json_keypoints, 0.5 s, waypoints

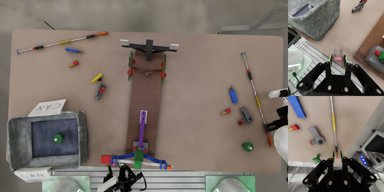R 347 -508 58, -25 -7 -96, 28 -96 0, 29. L 180 138 17, 59 34 -73, 51 -86 0, 47. Camera 455 -8 852, 2 2 -100, -1 -100 -2
{"right": {"points": [377.3, -500.0, 174.0, 340.2, -485.0, 58.2, 353.8, -532.0, 58.1]}, "left": {"points": [108.8, 97.0, 104.4, 196.4, 109.3, 16.8, 162.7, 166.8, 16.4]}}

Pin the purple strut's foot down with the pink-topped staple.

{"right": {"points": [377.1, -500.9, 173.4, 339.9, -485.7, 57.7, 353.5, -533.0, 57.6]}, "left": {"points": [108.6, 97.1, 102.3, 184.6, 129.4, 14.7, 174.5, 146.7, 14.6]}}
